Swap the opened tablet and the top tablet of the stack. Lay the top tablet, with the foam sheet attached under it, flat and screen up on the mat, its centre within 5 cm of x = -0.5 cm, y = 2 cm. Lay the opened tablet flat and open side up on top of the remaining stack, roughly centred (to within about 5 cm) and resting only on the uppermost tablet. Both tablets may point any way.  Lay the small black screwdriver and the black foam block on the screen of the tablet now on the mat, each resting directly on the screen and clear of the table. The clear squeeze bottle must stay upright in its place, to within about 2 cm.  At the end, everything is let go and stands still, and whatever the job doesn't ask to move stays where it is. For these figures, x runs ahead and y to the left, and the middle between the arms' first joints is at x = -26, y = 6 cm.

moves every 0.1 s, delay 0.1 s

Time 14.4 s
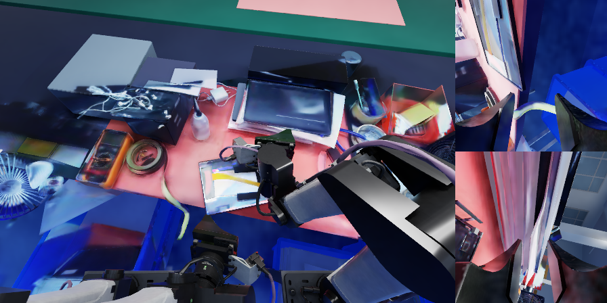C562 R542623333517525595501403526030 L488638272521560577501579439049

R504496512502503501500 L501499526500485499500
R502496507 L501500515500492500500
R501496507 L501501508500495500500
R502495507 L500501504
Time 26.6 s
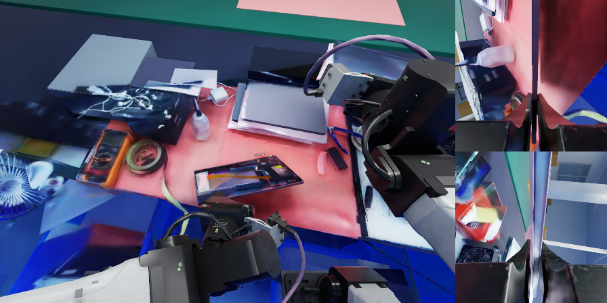C562 R584571327541520589509402517008 L495614284524560576509577437006

R508501499494499500493 L506484506505498497495
R509498498496500500493 L506485506504498496495
R507497499497500500493 L505487505504498496495
R507498499497500499493 L503491505504498497495
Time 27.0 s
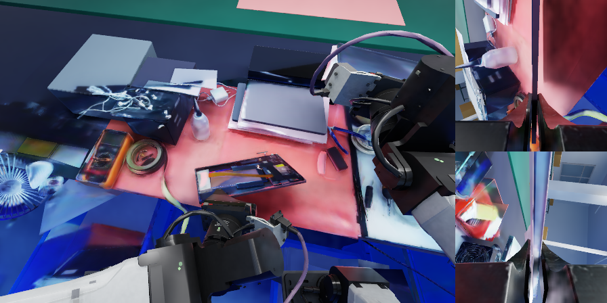C562 R586570326541522588510402520008 L496611284524560577508577437006

R507499499496499499493 L500495504503498498495
R507499499496500499493 L501496503502498497495
R504500499497499500493 L502497502502499497495
L503498501501499497495
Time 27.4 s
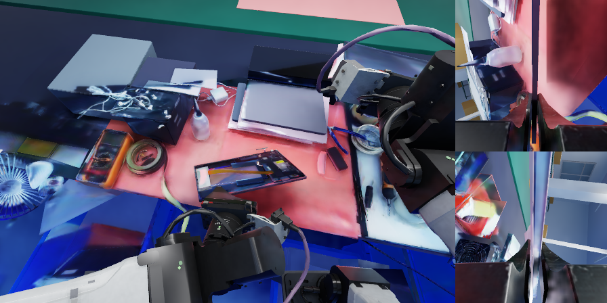C562 R589569326543522588510402520008 L496610285523558578509579439006

R500502500497498500493 L503499500
R500503500497499500493 L502500500
R501503501
R501502501
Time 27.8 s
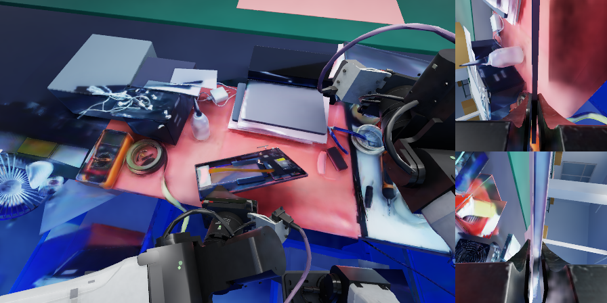C562 R589569325542523588510403521008 L497609286524557579511579440006

R501502501
R500502501
R500503501
R500502501
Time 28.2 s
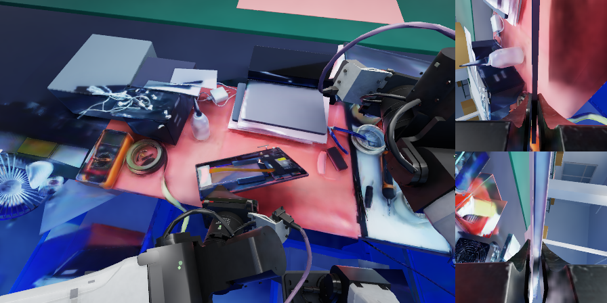C562 R589569325542524588510403522008 L497609286524556579511579440006

hold
hold
hold
hold
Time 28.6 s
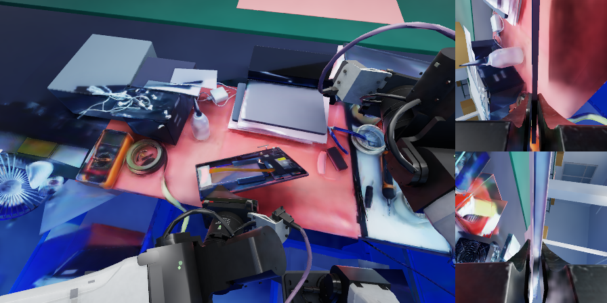C562 R589569325541524588510403522008 L497609286524556579512579440006

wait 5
L503496504501504500495
L506491509503507500495
L514478521506514500495
L521468531509521500495
L527462538511527500495
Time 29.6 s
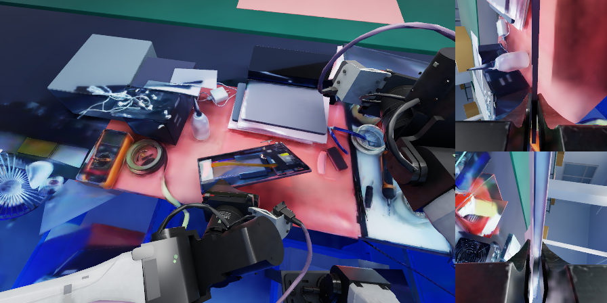C562 R589569325541524588510403523008 L498606290527554580510581442006

L534459539512532500495
L541463540512533500495
L547464541512534498495
L553469544512531496495
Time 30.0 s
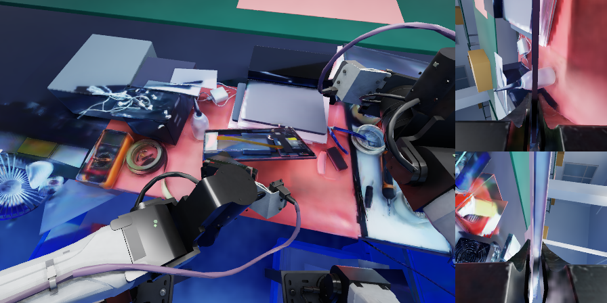C562 R589569325541524588510403523008 L500599303539550577496585447006

L555474547512529494495
L554481548511526493495
L551483549511524491495
L548481548511521490495
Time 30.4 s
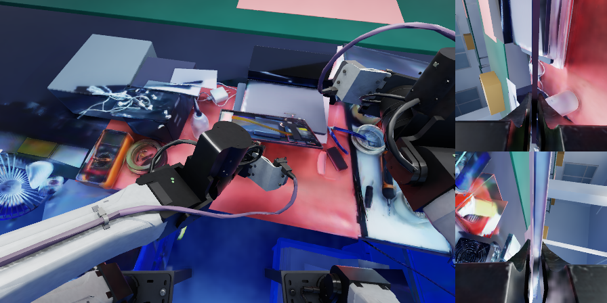C562 R589569325541524588510403523008 L507601319549549572486586451006

L545482546510520491495
L540482542509517492495
L536483540508515492495
L532485536508514493495
